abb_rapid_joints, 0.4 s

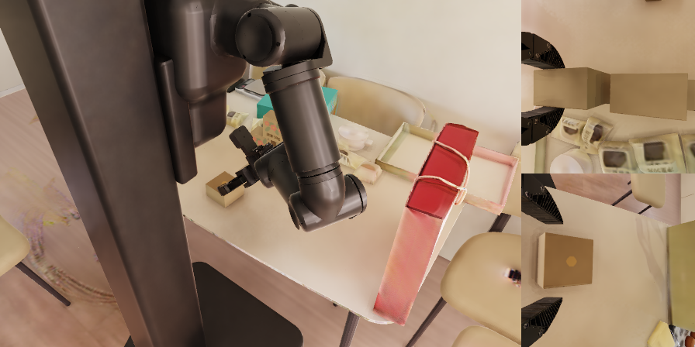R joints 9 -32 51 -112 16 26 34, 168 59 75, 6 70 -71, 100 -6 2, 99. L joints -87 10 -110 -79 -115 -51 20, 445 -48 185, 1 -26 -97, 100 10 -1, 51. Camera -519 -587 905, 61 47 -65, 61 -79 0
T_ROB_R: MoveAbsJ [9.1,-31.8,50.7,-112.1,16.3,26.2,34.1], vmax, fine, tool0;
T_ROB_R: g_MoveTo 99.5;
T_ROB_L: MoveAbsJ [-86.5,9.9,-109.8,-78.5,-114.8,-50.8,20.3], vmax, fine, tool0;
T_ROB_L: g_MoveTo 50.8;

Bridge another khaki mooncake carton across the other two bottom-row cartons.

T_ROB_R: MoveAbsJ [8.6,-30.7,50.9,-111.0,16.1,26.5,34.2], vmax, fine, tool0;
T_ROB_R: g_MoveTo 98.9;
T_ROB_L: MoveAbsJ [-85.2,10.5,-108.3,-78.8,-119.1,-51.0,22.2], vmax, fine, tool0;
T_ROB_L: g_MoveTo 48.1;
